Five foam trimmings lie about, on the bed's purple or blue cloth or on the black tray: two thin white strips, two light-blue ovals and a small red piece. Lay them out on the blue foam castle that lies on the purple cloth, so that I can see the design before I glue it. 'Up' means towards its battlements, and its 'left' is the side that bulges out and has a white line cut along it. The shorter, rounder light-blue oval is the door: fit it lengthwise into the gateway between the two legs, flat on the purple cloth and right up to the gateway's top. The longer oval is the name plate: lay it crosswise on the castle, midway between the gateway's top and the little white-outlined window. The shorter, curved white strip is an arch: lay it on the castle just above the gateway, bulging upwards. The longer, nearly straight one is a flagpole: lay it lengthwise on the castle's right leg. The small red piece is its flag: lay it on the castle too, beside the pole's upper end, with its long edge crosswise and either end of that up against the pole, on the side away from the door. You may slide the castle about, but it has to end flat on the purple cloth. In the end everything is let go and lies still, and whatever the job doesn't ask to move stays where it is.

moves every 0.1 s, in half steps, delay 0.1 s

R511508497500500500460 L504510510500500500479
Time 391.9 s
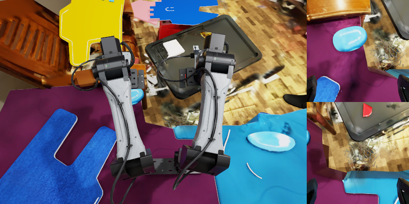C561 R542638347500589545600499502098 L473636345499588548600500502098

R524514493499500501460 L508520520500500500479
R543526487497498500462 L515536538503500500490
R555532483499496501481 L522546557
R558536480500494500491 L526550570506500500500
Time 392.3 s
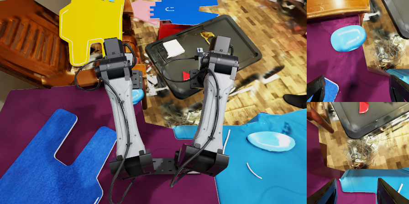C561 R547641345501590543600499499046 L475640347500589546600500501077

R557534478503490500500 L526548575508498500500
R553530477503488500500 L527546577511498500500
R553528474504488499500 L528544575513496502500
R550530471504488499500 L531542578513496502500
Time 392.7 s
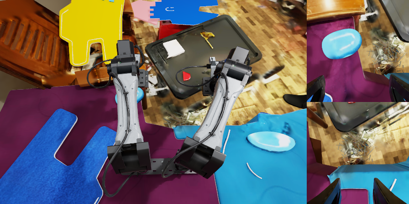C561 R559649341501592540600500497041 L480650356501589546600499499077

R549532470503488500500 L533544577513496502500
R549532467503488500500 L535544577513496499500
R549532467503486500500 L535544574513496499500
R547538465501486501500 L538542574513496499500
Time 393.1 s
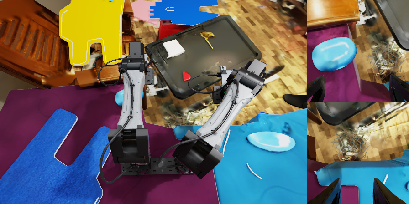C561 R570655334502592539600499497041 L486659365501588547600500498077

R546542464500486503500 L543542573511496500500
R545546463500488503500 L545542570511496500500
R543546461500488503500 L547544569510496499500
R542544460500488503500 L547544566510496499500
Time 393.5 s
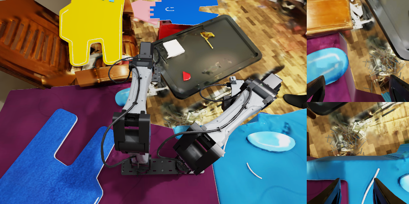C561 R579661327502593537600499498041 L493667375501587549600500497077

R540544458500488503500 L548544565510496499500
R538544455500488503500 L551540565511496500500
R535544453499488504500 L554538565511496500500
R533544451500490506500 L554534565511496500500
